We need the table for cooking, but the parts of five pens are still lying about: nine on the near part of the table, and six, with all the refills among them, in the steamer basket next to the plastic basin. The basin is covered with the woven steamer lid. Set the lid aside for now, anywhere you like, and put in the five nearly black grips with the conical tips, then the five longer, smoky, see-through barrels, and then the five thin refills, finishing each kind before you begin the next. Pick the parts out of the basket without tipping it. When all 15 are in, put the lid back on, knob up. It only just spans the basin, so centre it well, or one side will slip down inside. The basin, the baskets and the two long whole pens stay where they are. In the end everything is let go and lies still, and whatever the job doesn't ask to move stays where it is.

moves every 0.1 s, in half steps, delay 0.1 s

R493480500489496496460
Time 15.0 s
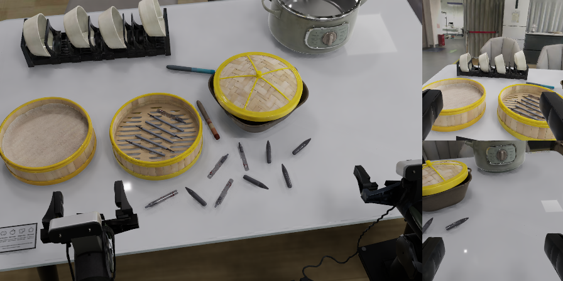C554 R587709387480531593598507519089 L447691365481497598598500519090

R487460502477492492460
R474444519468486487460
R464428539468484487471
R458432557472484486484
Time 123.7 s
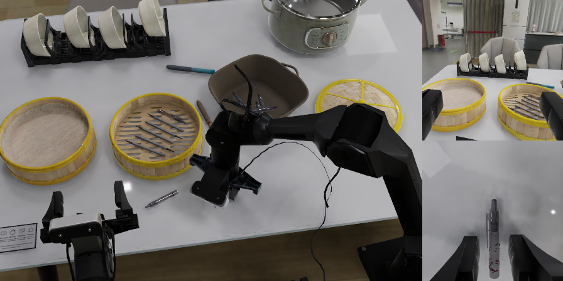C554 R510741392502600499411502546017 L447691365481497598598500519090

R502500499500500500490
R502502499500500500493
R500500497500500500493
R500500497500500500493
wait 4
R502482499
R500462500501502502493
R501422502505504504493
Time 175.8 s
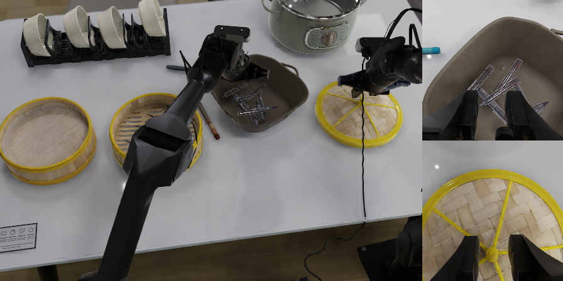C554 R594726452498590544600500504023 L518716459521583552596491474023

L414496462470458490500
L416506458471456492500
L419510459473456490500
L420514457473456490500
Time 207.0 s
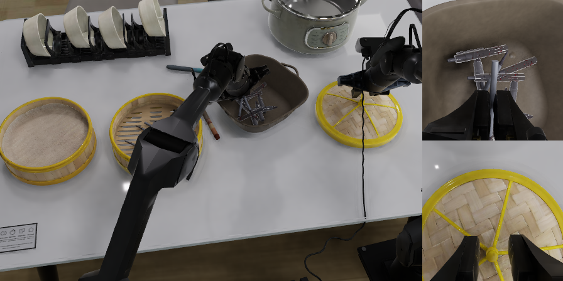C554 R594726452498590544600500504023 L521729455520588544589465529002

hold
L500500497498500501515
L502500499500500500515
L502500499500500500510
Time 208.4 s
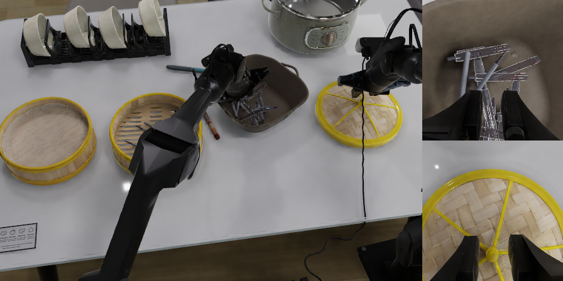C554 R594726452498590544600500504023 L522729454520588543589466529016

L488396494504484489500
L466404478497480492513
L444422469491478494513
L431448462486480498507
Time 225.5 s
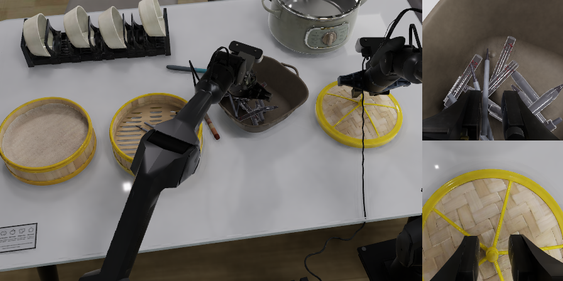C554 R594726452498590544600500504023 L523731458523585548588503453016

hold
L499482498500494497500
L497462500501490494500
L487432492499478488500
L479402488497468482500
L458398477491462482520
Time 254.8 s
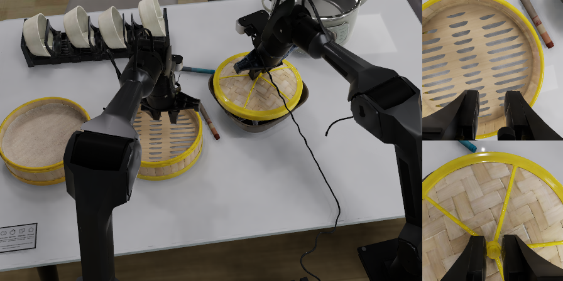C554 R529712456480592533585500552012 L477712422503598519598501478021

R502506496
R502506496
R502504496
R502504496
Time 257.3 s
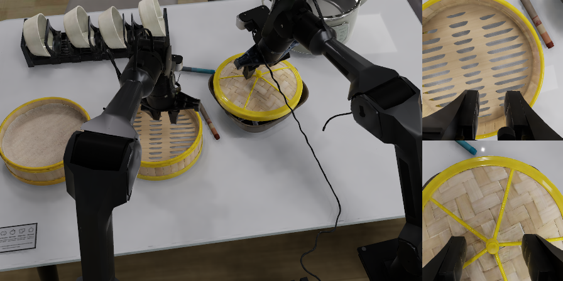C554 R529708455480592533585500552053 L477712422503598519598501478021

R514464475
R517468470
R519478468
R517486472
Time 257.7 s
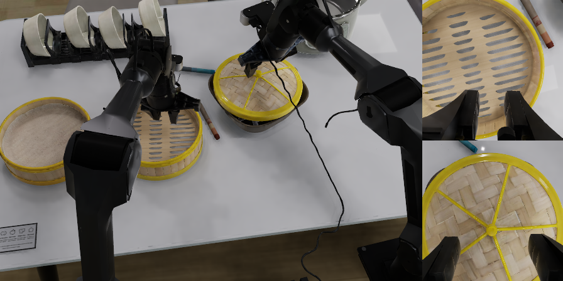C554 R531703452480592533585500552060 L477712422503598519598501478021

R513490480
R507494490
R506494491
R507496490
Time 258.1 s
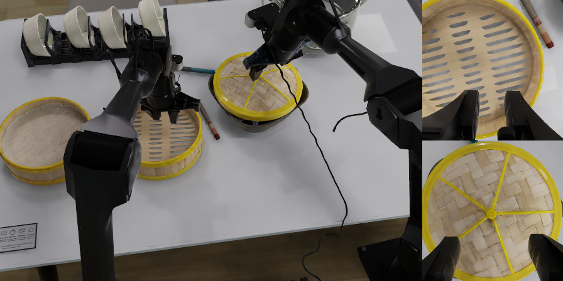C554 R533702448481593532585500552060 L477712422503598519598501478021

R508494487
R508494487
R505496494
hold
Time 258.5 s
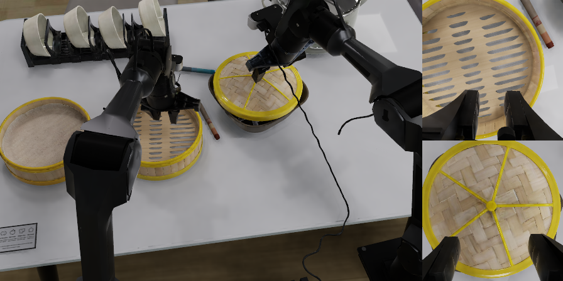C554 R535701446480593532585500552060 L477712422503598519598501478021

hold
hold
hold
hold
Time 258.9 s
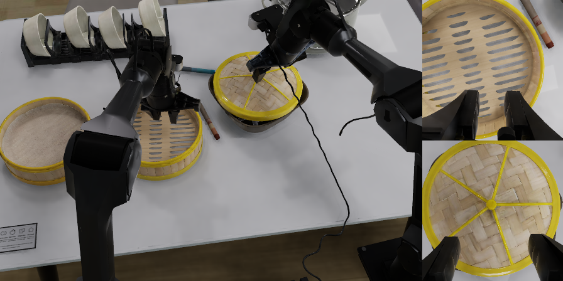C554 R535701446480592533585500553060 L477712422503598519598501478021

hold
hold
hold
hold
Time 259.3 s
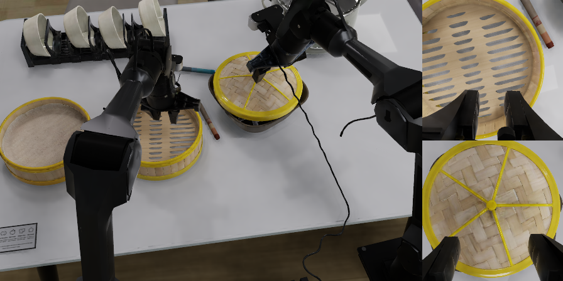C554 R535701446480592533585499553060 L477712422503598519598501478021

hold
hold
hold
hold
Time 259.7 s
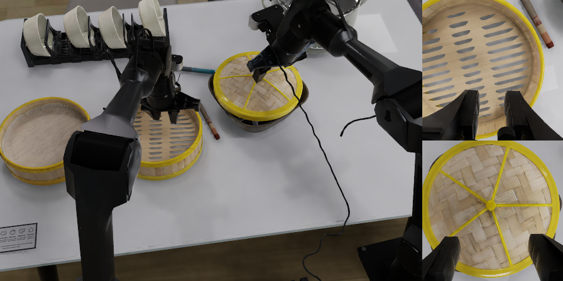C554 R535701446480592533585499553060 L477712422503598519598501478021

hold
hold
hold
hold
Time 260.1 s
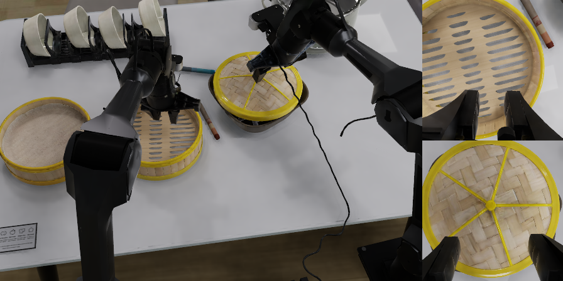C554 R535701446480592533585499553060 L477712422503598519598501478021

hold
hold
hold
hold
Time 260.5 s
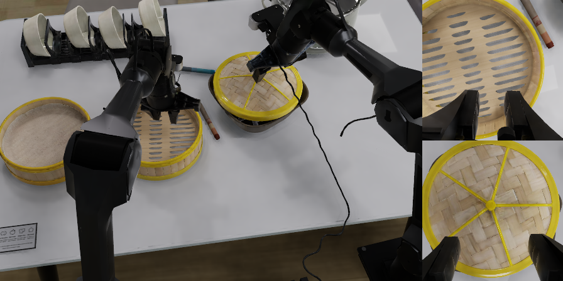C554 R535701446480592533585499553060 L477712422503598519598501478021

done
